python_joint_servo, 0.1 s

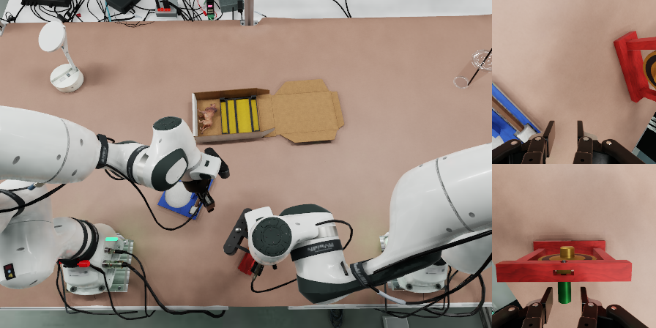R joints 36 6 58 -136 -7 138 38, -39 -32 159, 0 0 -100, 88 -48 0, 36. L joints -74 -1 8 -154 -44 145 29, 108 149 103, -40 -16 -90, -74 -52 42, 29. Camera -91 14 1037, 34 1 -94, 0 -100 -1
right.servo_j([0.621, 0.104, 1.018, -2.370, -0.129, 2.414, 0.667])
right.gripper.move(0.036)
left.servo_j([-1.284, -0.023, 0.135, -2.691, -0.764, 2.532, 0.504])
left.gripper.move(0.029)

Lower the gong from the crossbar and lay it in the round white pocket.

right.servo_j([0.638, 0.137, 1.002, -2.362, -0.192, 2.425, 0.717])
right.gripper.move(0.037)
left.servo_j([-1.286, -0.010, 0.137, -2.670, -0.992, 2.488, 0.873])
